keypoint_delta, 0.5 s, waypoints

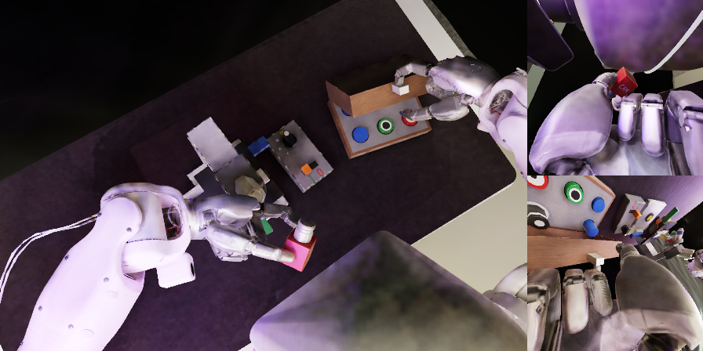R 276 765 315, -53 85 -1, 7 3 -100, 50, tips -61 -64 200, -56 -121 199, -28 -76 100, -9 -79 93, 10 -87 83. L 40 603 18, 82 0 -57, 35 78 51, 34, tips -51 75 197, -50 119 198, -23 75 103, -3 77 97, 16 85 87. Camera 952, 0 98 20, 100 0 0

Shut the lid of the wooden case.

R502504490500498508501501499t500499500i500501500m500500500 L500500500495488493505511508t500499500i500500500
